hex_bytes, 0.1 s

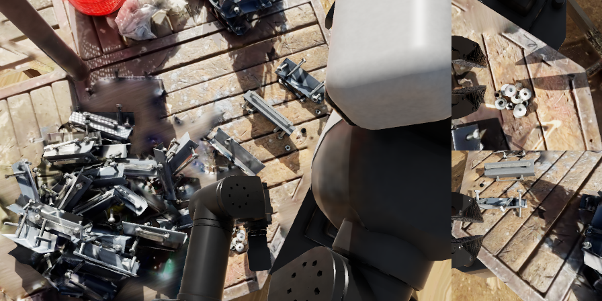R 267 1047 505, -26 86 -43, 54 50 68, 18. L 60 1127 13, 0 99 -12, -100 -1 -9, 26. Camera 1165, 0 99 17, 100 0 0

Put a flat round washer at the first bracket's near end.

800800800800800800CE584982A80D7FB81783AB86
